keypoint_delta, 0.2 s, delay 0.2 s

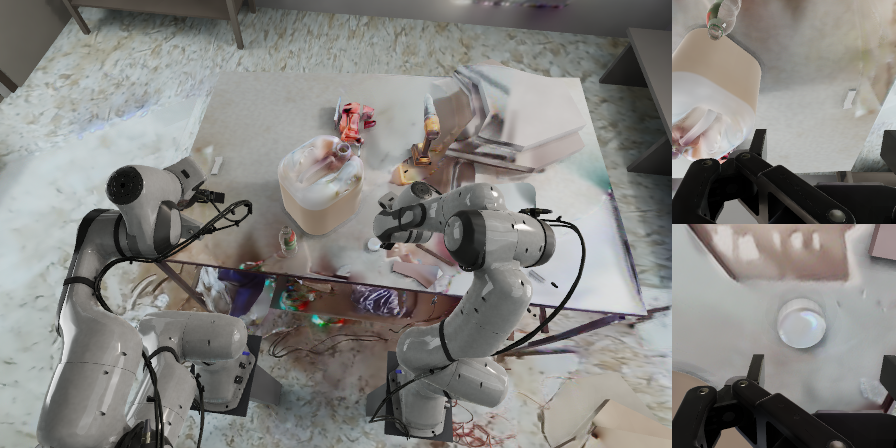R 204 1251 611, -21 98 3, -8 1 -100, 89. L -337 850 529, 7 87 49, -99 0 13, 89. Camera 1358, 2 88 47, 100 -2 0

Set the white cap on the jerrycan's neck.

R489502511497499499491496499
